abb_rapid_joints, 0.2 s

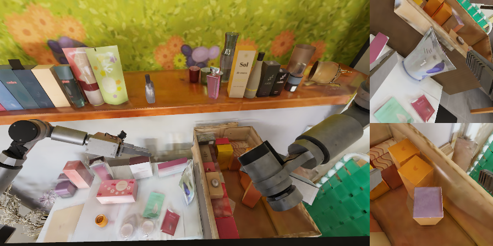R joints 2 89 -11 -118 62 122 146, 441 -293 257, 61 -43 -66, -57 -82 1, 92. L joints 42 66 -57 -93 -92 74 2, 499 133 270, 7 -89 -45, -73 -35 59, 66. Torso joints 656. Base. Head 0 41. Camera 143 -1 724, 75 -1 -67, -2 -100 0
T_ROB_R: MoveAbsJ [1.8,88.8,-10.7,-118.0,61.9,121.9,146.1], vmax, fine, tool0;
T_ROB_R: g_MoveTo 92.0;
T_ROB_L: MoveAbsJ [42.5,65.7,-57.5,-93.3,-91.9,73.8,1.7], vmax, fine, tool0;
T_ROB_L: g_MoveTo 66.3;
Set_torso [655.6];
Set_base [0.0,0.0,0.0];
Set_head [0.0,41.2];

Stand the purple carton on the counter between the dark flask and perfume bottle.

T_ROB_L: MoveAbsJ [47.2,64.4,-60.4,-94.2,-90.7,72.9,5.4], vmax, fine, tool0;
T_ROB_L: g_MoveTo 66.9;
Set_base [-0.1,-0.1,0.0];
Set_head [0.0,41.1];
